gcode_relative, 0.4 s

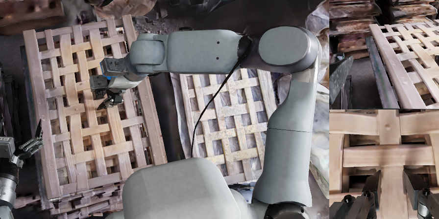R 457 134 440, -1 56 -83, 100 4 1, 30. L 417 333 540, 94 -25 -24, -26 -97 0, 101. Camera -21 34 1588, 34 -7 -94, -21 -98 0

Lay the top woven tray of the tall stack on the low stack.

T1 G91 G1 X-2.9 Y-39.0 Z1.2 A0.1 B0.1 C-0.4 S0.0
